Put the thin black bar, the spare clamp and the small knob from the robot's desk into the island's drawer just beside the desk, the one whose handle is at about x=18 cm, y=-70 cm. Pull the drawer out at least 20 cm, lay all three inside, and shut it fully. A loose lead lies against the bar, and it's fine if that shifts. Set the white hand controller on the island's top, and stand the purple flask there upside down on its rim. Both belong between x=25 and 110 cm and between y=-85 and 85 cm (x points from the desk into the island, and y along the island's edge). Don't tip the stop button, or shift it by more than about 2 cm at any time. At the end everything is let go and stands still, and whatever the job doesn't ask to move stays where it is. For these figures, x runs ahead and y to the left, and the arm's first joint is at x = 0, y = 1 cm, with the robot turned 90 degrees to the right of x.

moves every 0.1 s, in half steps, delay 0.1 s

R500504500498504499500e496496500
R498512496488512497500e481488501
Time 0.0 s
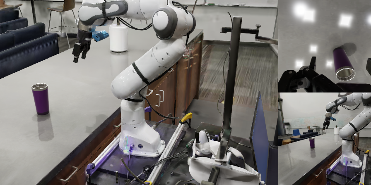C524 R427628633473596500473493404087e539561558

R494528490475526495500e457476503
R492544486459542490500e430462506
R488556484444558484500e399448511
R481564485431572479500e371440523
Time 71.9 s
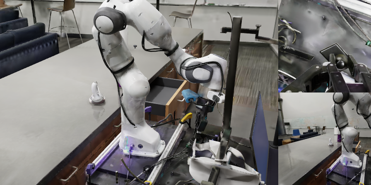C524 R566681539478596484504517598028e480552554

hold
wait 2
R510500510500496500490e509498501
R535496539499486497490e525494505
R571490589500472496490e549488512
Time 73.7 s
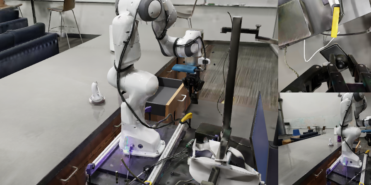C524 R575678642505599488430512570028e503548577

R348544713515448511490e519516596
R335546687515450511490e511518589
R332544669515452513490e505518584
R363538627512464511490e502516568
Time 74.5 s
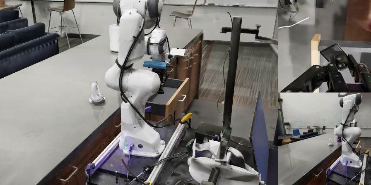C524 R534684685502600498408503538028e503550594

R514514512504498505490
R506514513504498505490
R504516514504498505490
R502516513504498505490
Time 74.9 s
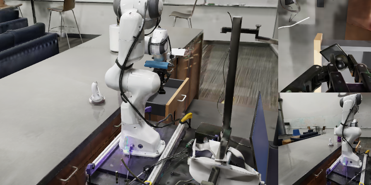C524 R536684685502600498408502539028e503550594

R502516513504498505490
R504516514504496505490
R504516514504496505490
R504516514504498505490
R504516514
R504514514
R504514514
R504514514
R504516514
R504516514
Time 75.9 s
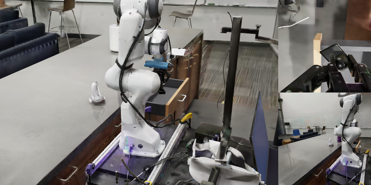C524 R536684685501600499408502539028e503550594

R503514511
R503512511
R501510510
R501510510
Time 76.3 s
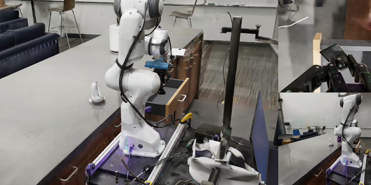C524 R536685685501600499408501539028e503551595

R502510508
R502510508
R502510508
R502510508
R497516537497498505490
R491522564490498506490
R490522566488498505490
R486526577484500507490
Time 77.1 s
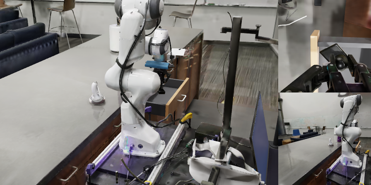C524 R535686690499600499407500537028e504552599

R484528583482502508490
R482528591479504509490
R485524574482504508490
R485536574483506506490
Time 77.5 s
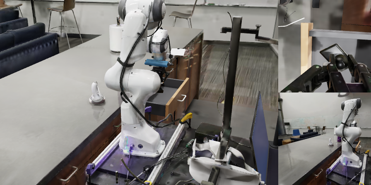C524 R533689701496600492406500535028e507557610

R484546572481506505490
R482552572480506507490
R486570557484506504490
R490586541489506503490
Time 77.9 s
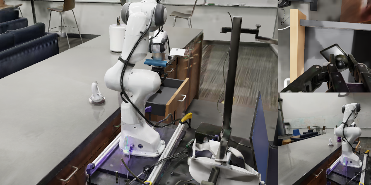C524 R532694710494599485406499535028e510565622

R493584521492506502490
R496586511493506500490
R496584511497506501490
R496574511498506499490
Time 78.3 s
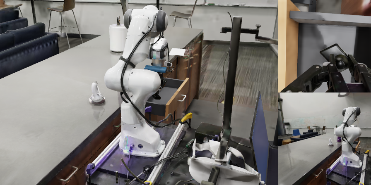C524 R531707713492598481406499535028e512573631

R495566509498506499490
R495552509501506498490
R495544509501506498490
R495538509
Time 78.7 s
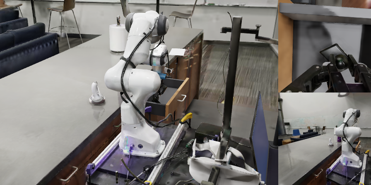C524 R531717713492598480406499535028e514579635

R494536506
R494526506
R494516506
R494508506499506497518
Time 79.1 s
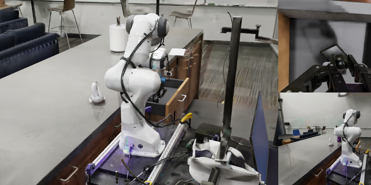C524 R531722714492598481406499535028e514581637

R495508504498506499518
R494508503498506499518
R495508501498506499512
R496508500
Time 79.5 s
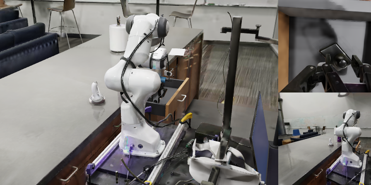C524 R531722714492598481407499535044e514581637

R494506499
R496506500
R496506500
R496506500
R494506499
R494506499
R494506499
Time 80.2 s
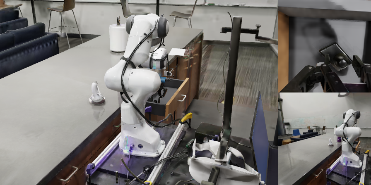C524 R531722714492598481407499536046e514582637

R496474500
R495442501
R495400497
R494362490
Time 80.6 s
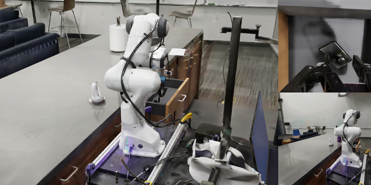C524 R531720716492598482407499537046e514580636

R498342471499502497494
R499336453501502498494
R504348421504502498500
R508364394506502497500
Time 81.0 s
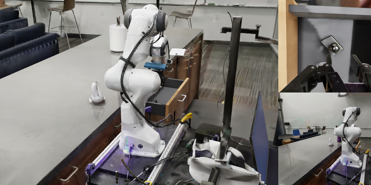C524 R532699717493598483407500537040e512571628

R510380370507500495500
R512390355510500494500
R507424379506498497500
R509428380510496494500
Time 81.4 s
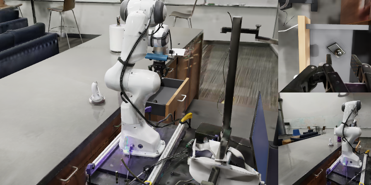C524 R534681705494599487408500539040e508559612

R511426380513494494500
R516418371516494493500
R520408361517496494500
R518410368517496494500
